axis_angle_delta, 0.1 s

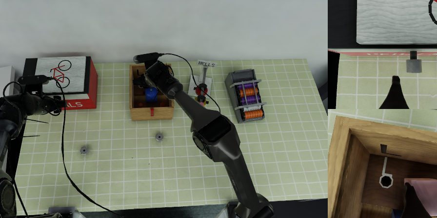R 502 -14 72, 42 8 -90, 18 -98 0, 28. L 377 326 140, 44 0 -90, 2 -100 0, 52. Camera -1 -7 909, 41 -6 -91, -5 -100 4

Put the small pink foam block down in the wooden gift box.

right position: 0.0 0.0 0.0; rotation: -0.89 -0.46 0.06 0.1; gripper: 2.6
left position: 0.0 0.0 0.0; rotation: -0.01 1.00 -0.02 0.1; gripper: 5.1
